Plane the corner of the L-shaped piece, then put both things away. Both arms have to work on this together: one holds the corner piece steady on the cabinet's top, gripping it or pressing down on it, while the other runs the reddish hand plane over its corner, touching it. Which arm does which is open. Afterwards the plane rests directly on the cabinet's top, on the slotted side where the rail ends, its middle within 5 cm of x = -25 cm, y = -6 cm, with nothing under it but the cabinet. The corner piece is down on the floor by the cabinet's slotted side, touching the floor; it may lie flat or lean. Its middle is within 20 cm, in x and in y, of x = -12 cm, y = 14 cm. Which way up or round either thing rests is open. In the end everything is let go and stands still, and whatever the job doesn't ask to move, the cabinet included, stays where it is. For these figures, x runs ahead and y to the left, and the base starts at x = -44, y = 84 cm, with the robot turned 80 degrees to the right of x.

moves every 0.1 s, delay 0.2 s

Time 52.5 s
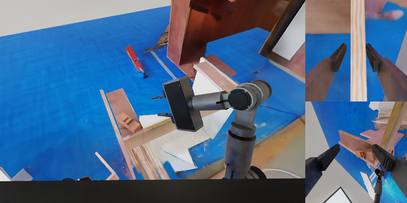C549 R501611341446568549531570436060e558619273 L420767305533586538574501433039e396634249 E500548

hold
hold
L489497497499500502526
L490488496499500501526
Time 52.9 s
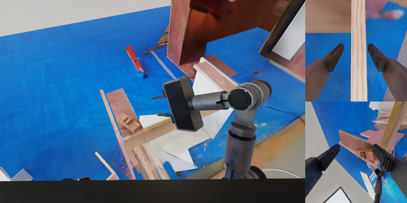C549 R501611341446568549531570436060e558618273 L420767305533586538575501433044e395634248 E500548

L501480496501501500516
L502466488e504501436
L494453489e510497431
L488452486
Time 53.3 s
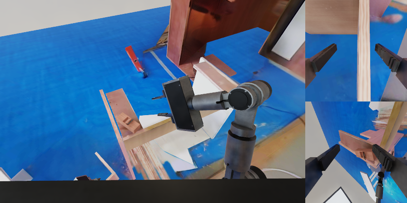C549 R501611341446568549531570436060e558618273 L419759306533586539576501434069e389633236 E500548

L490453484
L491452486
L495474491
L498496496
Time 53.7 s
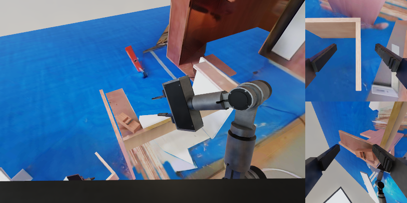C549 R501611341446568549531570436060e558618273 L416738301533586539575501434069e391631214 E500549

hold
hold
hold
hold
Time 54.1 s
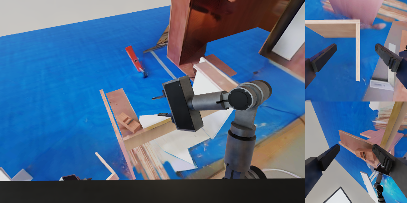C549 R501611341446568549531570436060e558618273 L415734299533586539575501434069e390629209 E500548

hold
hold
hold
hold
